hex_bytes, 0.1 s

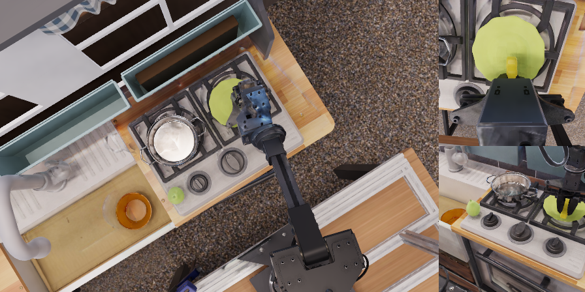R 49 818 99, 0 100 -1, 76 1 65, 12. Camera 874, 0 100 4, 100 0 0

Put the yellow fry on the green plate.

8417EB818800800800FFF
